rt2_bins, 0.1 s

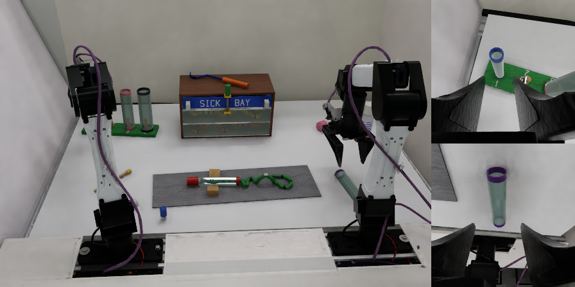R 237 -318 93, -1 0 -100, 16 -99 -1, 67. L 555 464 124, 91 17 -37, 18 -98 -1, 41. Camera -765 120 822, 83 -5 -55, -5 -100 0

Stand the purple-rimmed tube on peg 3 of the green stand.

0 125 128 114 128 129 128 103 128 128 128 128 128 128 146
